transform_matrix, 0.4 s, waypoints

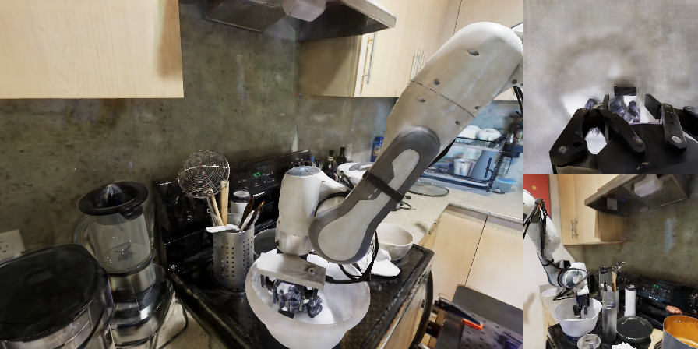R 487 240 51, 1 -2 -100, 89 46 0, 56. Camera 192 677 548, 64 -71 -31, -74 -68 3
matrix: -0.458 0.889 0.010 0.487 0.889 0.458 -0.020 0.240 -0.022 0.000 -1.000 0.051; gripper: 0.056

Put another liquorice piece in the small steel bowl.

matrix: -0.462 0.887 0.002 0.486 0.887 0.462 -0.005 0.244 -0.005 -0.001 -1.000 0.022; gripper: 0.055
